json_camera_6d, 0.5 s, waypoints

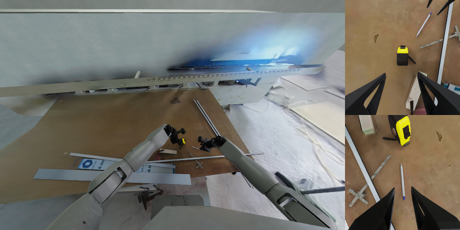R 259 286 872, -45 43 78, 37 -70 61, 38. L 40 213 867, 39 51 77, 24 75 -62, 73. Base. Camera 912, 0 -65 -76
{"right": {"position": [0.259, 0.286, 0.872], "rotation": [-0.810, -0.565, -0.155, 0.374, -0.703, 0.605], "gripper": 0.038}, "left": {"position": [0.040, 0.213, 0.867], "rotation": [0.891, -0.421, -0.172, 0.235, 0.750, -0.618], "gripper": 0.073}, "base": [0.000, 0.000, 0.000]}

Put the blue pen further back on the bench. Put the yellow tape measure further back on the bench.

{"right": {"position": [0.256, 0.287, 0.874], "rotation": [-0.831, -0.529, -0.174, 0.325, -0.715, 0.619], "gripper": 0.038}, "left": {"position": [0.073, 0.200, 0.868], "rotation": [0.906, -0.361, -0.222, 0.142, 0.753, -0.643], "gripper": 0.073}, "base": [0.000, 0.000, 0.000]}
